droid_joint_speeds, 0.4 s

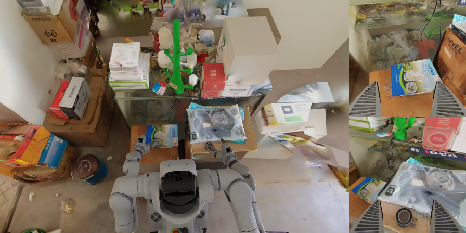R joints -116 -13 26 -149 14 -29 24, 321 -272 19, 77 25 -59, 32 -95 2, 107. L joints 84 7 -1 -139 9 59 -21, 416 189 -79, 67 -20 -72, -27 -96 1, 119. Camera -139 20 1303, 47 -3 -88, -6 -100 -1

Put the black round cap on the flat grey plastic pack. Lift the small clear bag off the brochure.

[0.10, -0.20, 0.03, 0.17, -0.01, -0.05, 0.14, 0.17, -0.24, 0.00, 0.14, 0.42, 0.04, -0.10, 0.06, 0.01]
